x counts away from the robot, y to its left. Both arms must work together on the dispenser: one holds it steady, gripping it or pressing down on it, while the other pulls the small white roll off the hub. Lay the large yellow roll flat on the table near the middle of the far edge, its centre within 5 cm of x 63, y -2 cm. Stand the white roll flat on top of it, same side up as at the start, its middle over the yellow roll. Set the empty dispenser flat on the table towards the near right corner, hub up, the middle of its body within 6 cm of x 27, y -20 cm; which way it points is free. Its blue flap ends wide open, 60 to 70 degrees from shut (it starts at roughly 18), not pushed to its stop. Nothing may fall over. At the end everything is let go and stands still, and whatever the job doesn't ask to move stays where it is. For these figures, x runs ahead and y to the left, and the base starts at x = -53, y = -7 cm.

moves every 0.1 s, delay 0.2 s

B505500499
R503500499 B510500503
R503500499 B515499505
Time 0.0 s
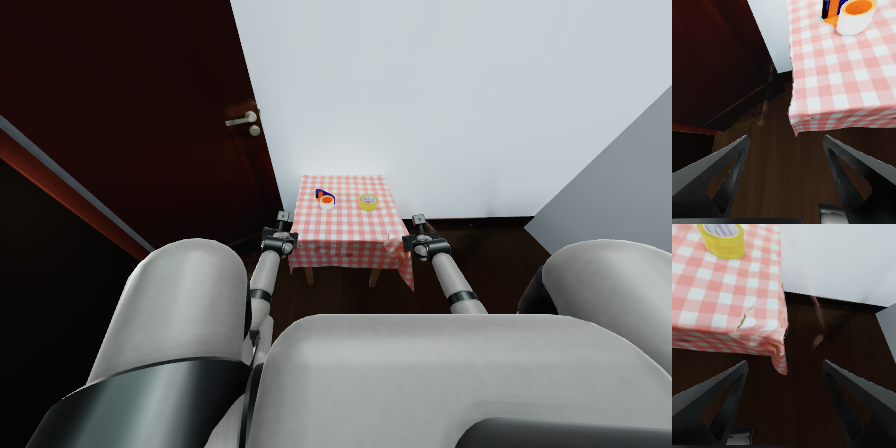C546 R588659381517568572597476499089e574603267 L442655384484566574597525499089e453602268

B518499506
B519499506
B519499507
B519499507
B520499506
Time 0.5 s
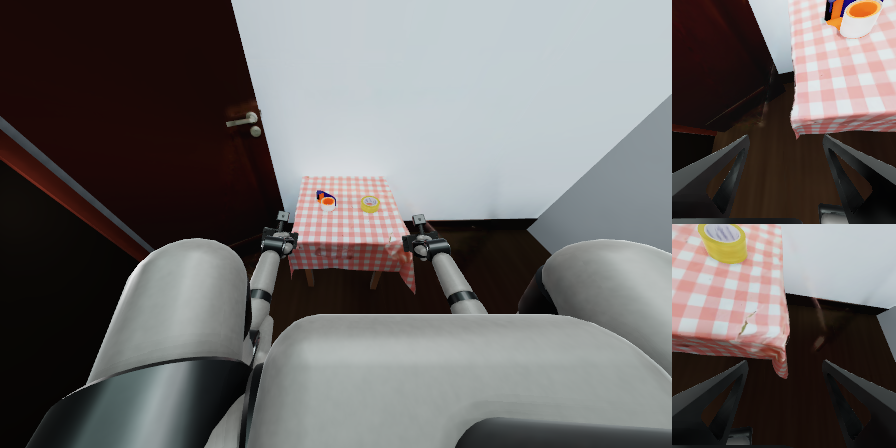C546 R588659381517568572597476499089e574603266 L442655384484566574597525499089e453602268

B520499506
B520499507
B520498507
B519498507
B519498507
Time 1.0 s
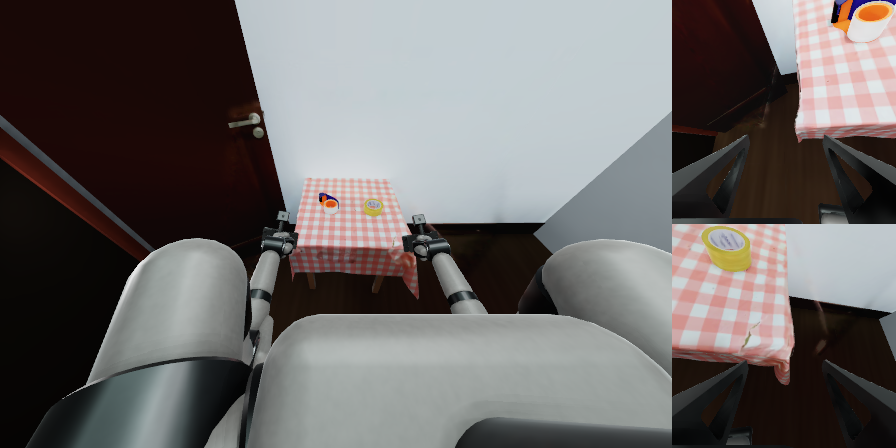C546 R588659381517568572597476499089e574603266 L442655384484566574597525499089e453602268

B519499506
B519499506
B520499506
B520499507
B520499507
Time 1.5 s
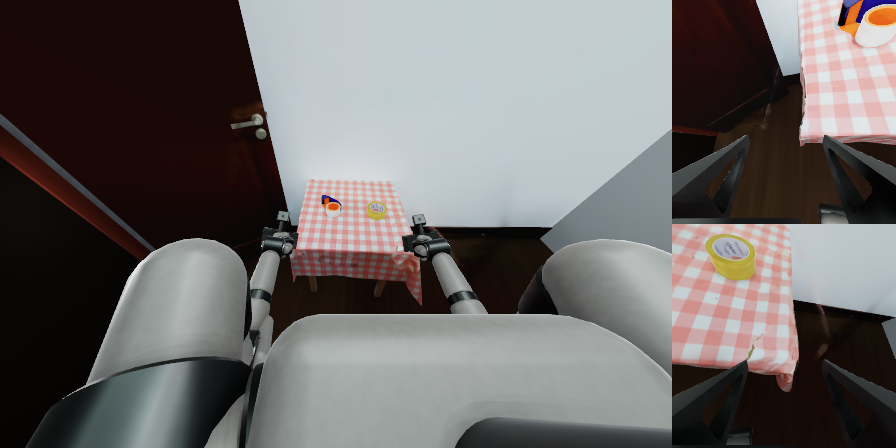C546 R588659381517568572597476499089e574603266 L442655384484566574597525499089e453602268

B520499507
B519499507
B519499506
B519499506
B519499507
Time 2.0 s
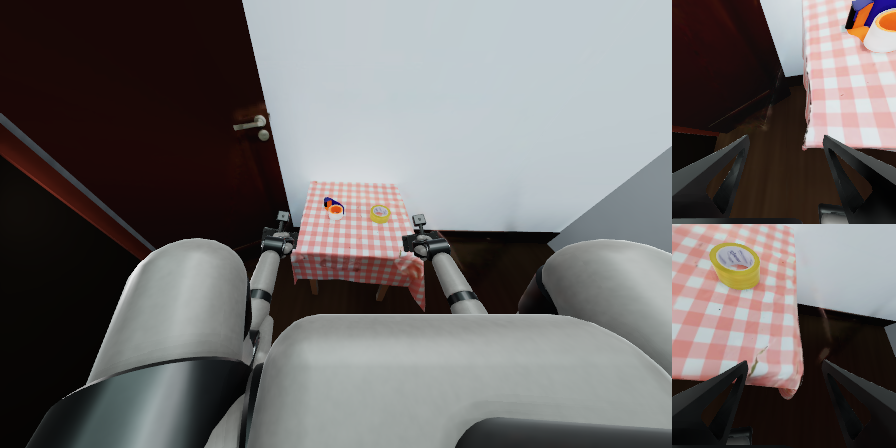C546 R588659381517568572597476499089e574603266 L442655384484566574597525499089e453602268

B520499507
B520500507
B520500507
B520500506
B519500506
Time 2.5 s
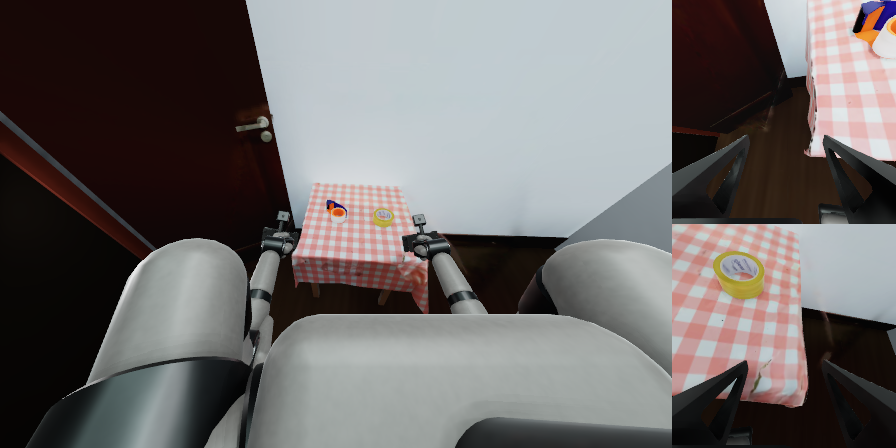C546 R588659381517568572597476499089e574603266 L442655384484566574597525499089e453602268

B519500506
B519500506
B520500507
B520500507
B520500507
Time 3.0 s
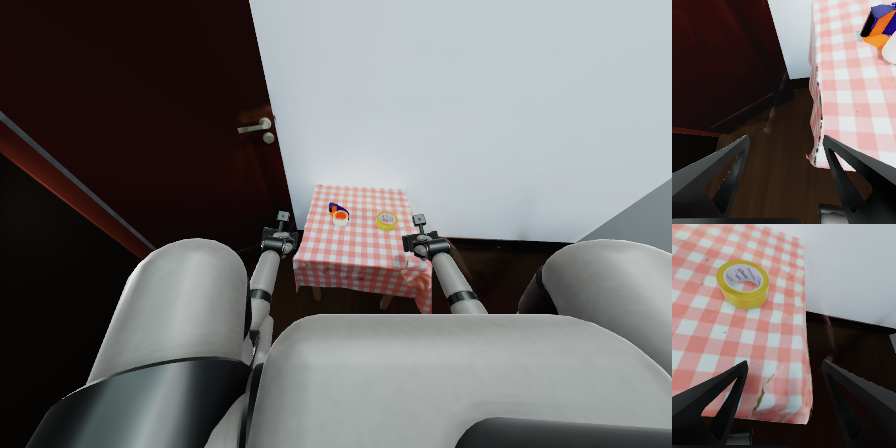C546 R588659381517568572597476499089e574603266 L442655384484566574597525499089e453602268

B520500507
B520500506
B519500506
B519500506
B519500507
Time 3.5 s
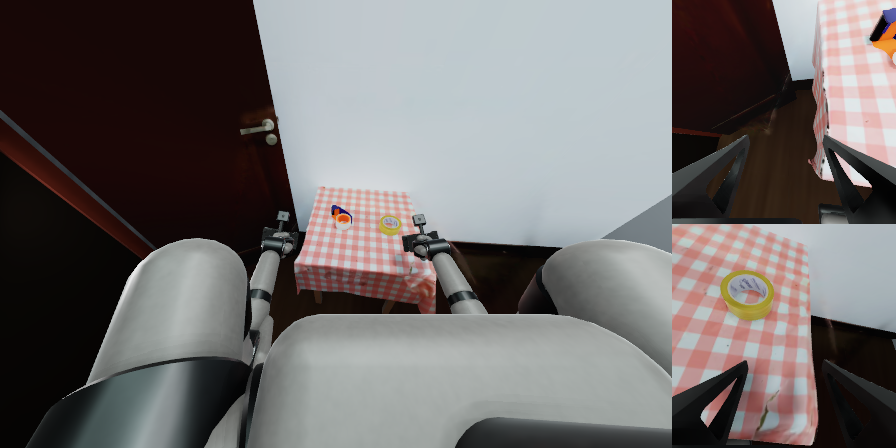C546 R588659381517568572597476499089e574603266 L442655384484566574597525499089e453602268

B520500507
B520500507
B520500507
B520500506
B520500506
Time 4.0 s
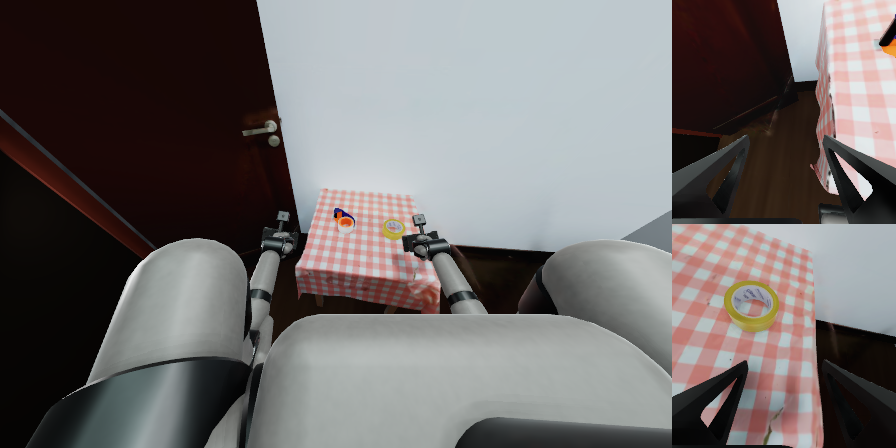C546 R588659381517568572597476499089e574603266 L442655384484566574597525499089e453602268

B519500507
B519500507
B519500507
B520501506
B520501506
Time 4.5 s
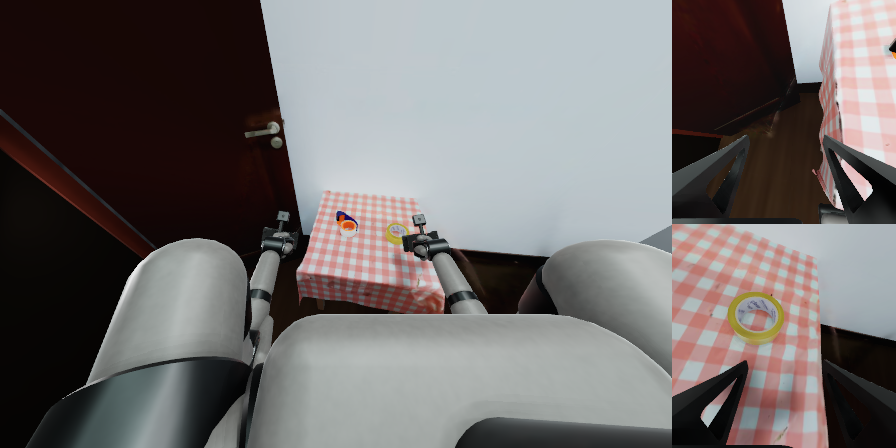C546 R588659381517568572597476499089e574603266 L442655384484566574597525499089e453602268

B520500506
B520500507
B520500507
B520500507
B520500506
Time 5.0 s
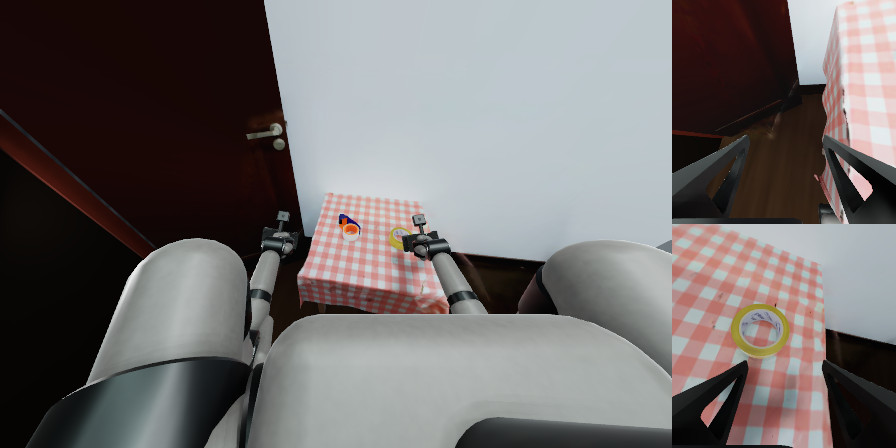C546 R588659381517568572597476499089e574603266 L442655384484566574597525499089e453602268

B519500506
B519500507
B519500507
B519500507
B520500507
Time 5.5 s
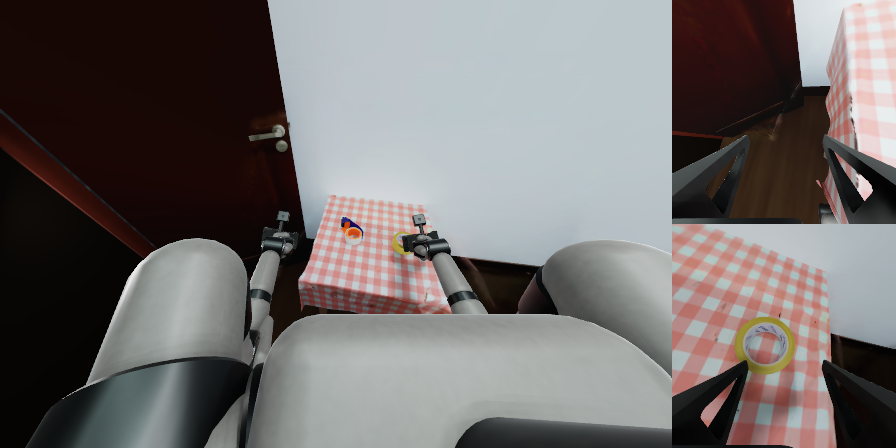C546 R588659381517568572597476499089e574603266 L442655384484566574597525499089e453602268

B520500506
B520500506
B520500506
B520500507
B520500507
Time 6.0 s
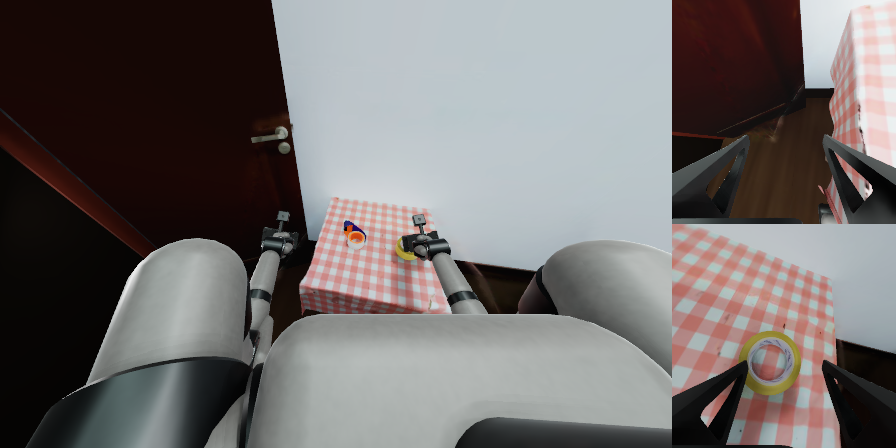C546 R588659381517568572597476499089e574603266 L442655384484566574597525499089e453602268

B520500507
B519500507
B519500506
B519500506
B520500507
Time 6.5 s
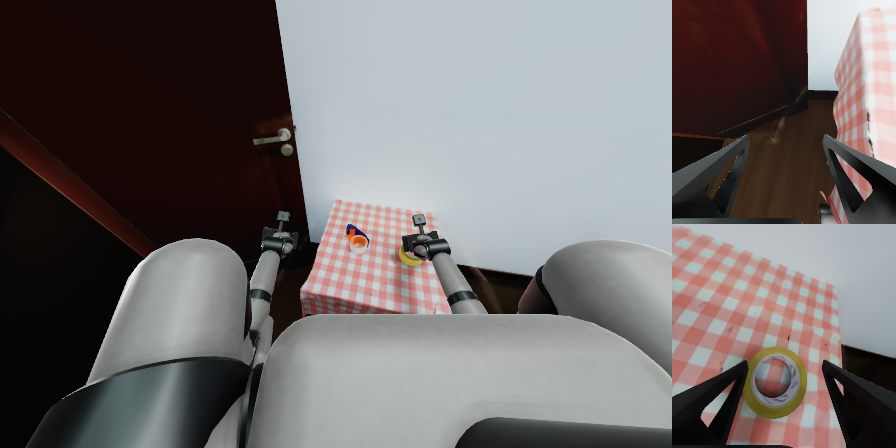C546 R588659381517568572597476499089e574603266 L442655384484566574597525499089e453602268

B520500507
B520500507
B520500507
B520500506
B520500506
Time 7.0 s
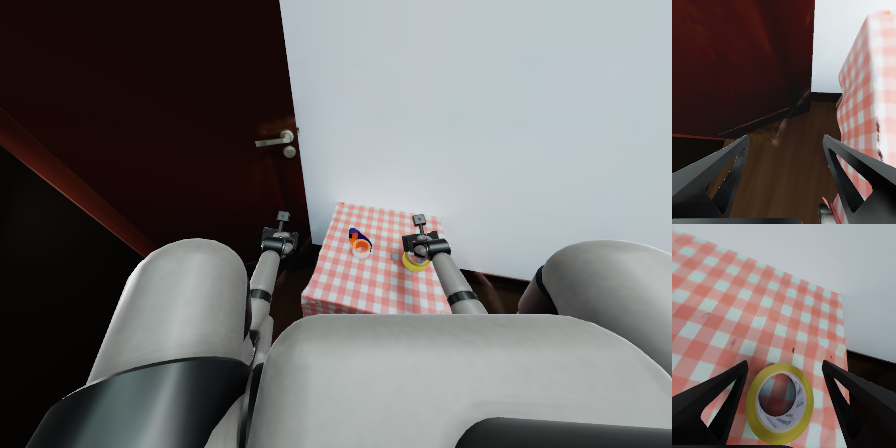C546 R588659381517568572597476499089e574603266 L442655384484566574597525499089e453602268

B520500507
B519500507
B519500507
B519500506
B520500506
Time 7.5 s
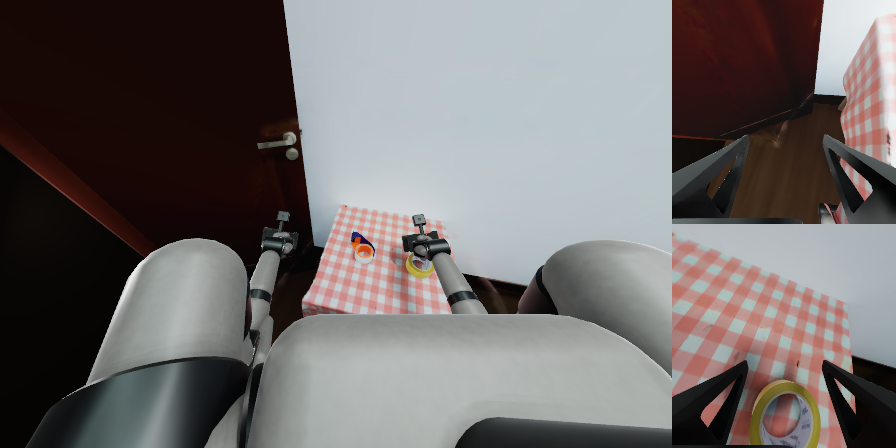C546 R588659381517568572597476499089e574603266 L442655384484566574597525499089e453602268

B520500506
B520500506
B520500507
B520500507
B520500507
